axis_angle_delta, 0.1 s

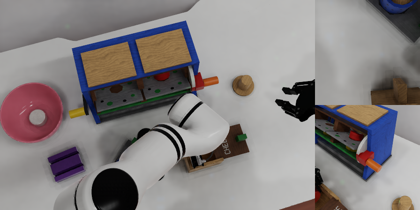R 341 -270 173, 51 43 -74, 65 -76 0, 27. L 307 -62 53, 0 -8 -100, 100 -3 1, 39. Camera 179 64 947, 28 -9 -96, -30 -95 0

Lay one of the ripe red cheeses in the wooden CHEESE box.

right position: 0.0 0.0 0.0; gripper: 2.8
left position: -0.2 0.0 -0.3; rotation: -0.01 0.98 -0.20 0.4; gripper: 5.4
